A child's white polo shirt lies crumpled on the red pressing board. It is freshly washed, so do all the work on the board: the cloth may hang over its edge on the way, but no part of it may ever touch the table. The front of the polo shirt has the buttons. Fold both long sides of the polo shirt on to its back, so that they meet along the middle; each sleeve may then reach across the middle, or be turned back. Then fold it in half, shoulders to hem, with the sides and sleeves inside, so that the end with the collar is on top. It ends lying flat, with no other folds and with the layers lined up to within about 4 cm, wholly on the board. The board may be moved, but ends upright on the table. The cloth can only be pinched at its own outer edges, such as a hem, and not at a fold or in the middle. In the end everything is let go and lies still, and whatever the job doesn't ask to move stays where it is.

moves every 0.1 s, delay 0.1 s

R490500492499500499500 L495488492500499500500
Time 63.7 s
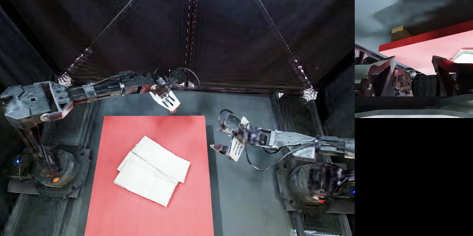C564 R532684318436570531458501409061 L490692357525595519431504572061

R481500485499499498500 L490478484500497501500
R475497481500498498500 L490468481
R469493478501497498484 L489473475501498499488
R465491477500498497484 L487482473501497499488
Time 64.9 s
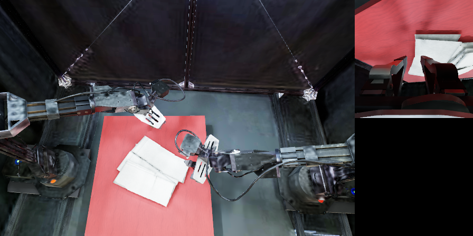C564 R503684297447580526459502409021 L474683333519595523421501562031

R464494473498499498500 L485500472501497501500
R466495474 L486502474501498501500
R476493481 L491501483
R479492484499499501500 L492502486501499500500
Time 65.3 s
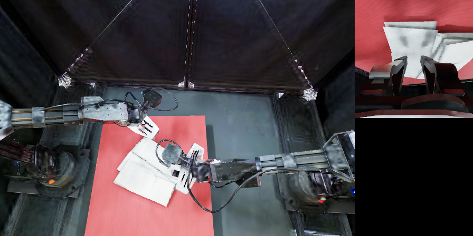C564 R493685290450583524460503408021 L468683324518595525419500559031

R481492486499500501500 L492503487
R481493486499500500500 L493503487501499500500
R484492487 L494502489
R485491488 L495501491
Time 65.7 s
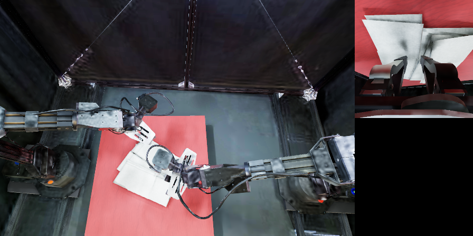C564 R488687287452584524460503409021 L466684321517595525418500557031

R487490490499499502500 L497501492500500501500
R488490490 L497502493
R489489492 L497502493
R489489490499499502500 L497501493501500500500
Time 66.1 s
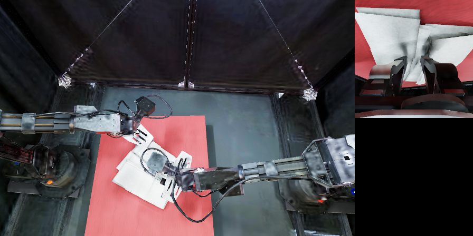C564 R485688285453585523460503409021 L464685319516595525417499556031

R489489491 L497501494
R492489492 L498501496
R494488494 L500500498
R495487495
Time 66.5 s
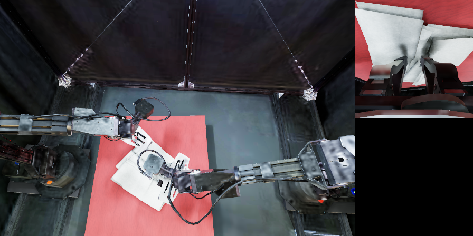C564 R484688284453585523460503409021 L464685318516595526417499556031

R495487494500499503500
R495488495
R495487495
R496489496
R498491498
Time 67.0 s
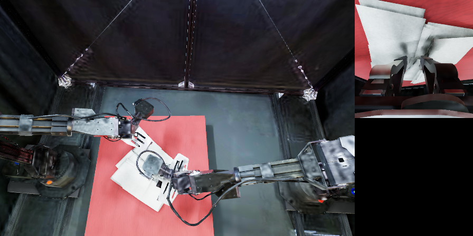C564 R483686283452585523460502408021 L464685317517595526417499556031

R499493500
R499495500
R499494500
R500497500
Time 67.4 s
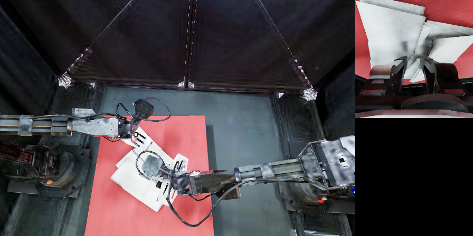C564 R483685283452584523461502408021 L464685317517595526417499556031

R500498500
hold
hold
hold
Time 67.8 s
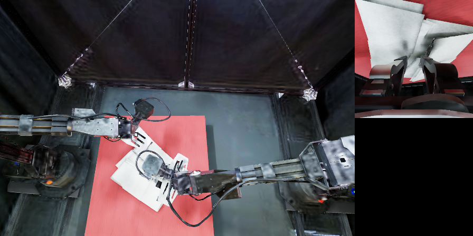C564 R483685283451584523461502408021 L464685317517595526417499556031

hold
hold
hold
R493502492499508500500 L505503499500507500500
R487502487500514500500 L509506498499513500500
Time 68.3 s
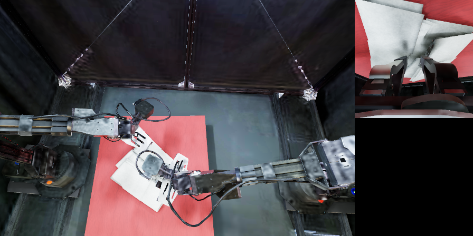C564 R482684283451584524457501410021 L464685317517595526419499558031

R489507486501511499500 L508506498499512501500
R495516491501506498500 L504510500499507500500
R498520499501504498500 L501513501500504500500
R499521502501503498500 L500515502
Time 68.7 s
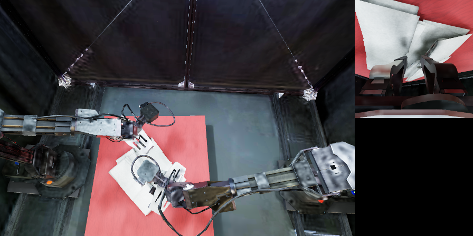C564 R479685278453584529448501414021 L467688316520595523426499567031

R499519503501502498500 L498514502
R499518501 L498511502500502501500
R500518501 L498510501
R501518501 L498510502
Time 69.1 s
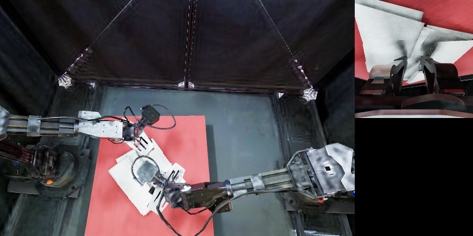C564 R478688279454583530447501415021 L467691316521595523428499569031

R502520501 L497512501
R503521501500501497500 L496512501
R505519502500501497500 L494511500
R505518502500501496500 L493510500499499503500
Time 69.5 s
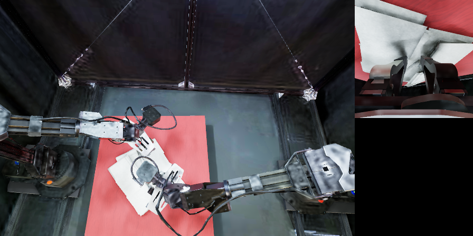C564 R477689278452583529447499415021 L469692317524594523428501570031

R506518502501501496500 L492510500499499503500
R506518502501501496500 L492510500499499503500
R505518502501501496500 L492509499499499503500
R505516502500501496500 L492509499499499504500
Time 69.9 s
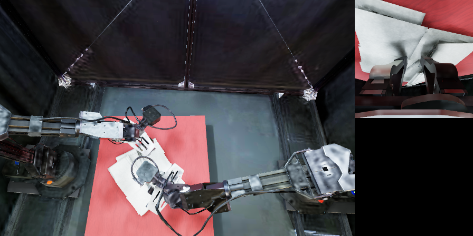C564 R477689279452582530447500415021 L469692317524594524428501569030

R505515500500501496500 L492509499499500504500
R505513500500501497500 L492509499499499504500
R505512500500501497500 L492509499499500504500
R505512500 L492509499499500504500
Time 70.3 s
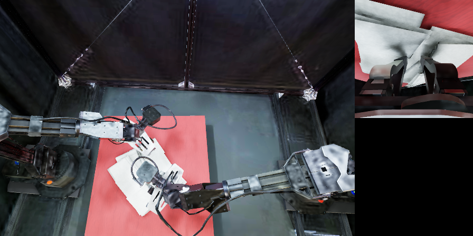C564 R477690279453583531446501416021 L469692317524594524428501569030

R504512500 L492509500499499503500
R504510499 L492509499499500503500
R504510499 L492509499499500504500
R504510499 L492509499499499504500
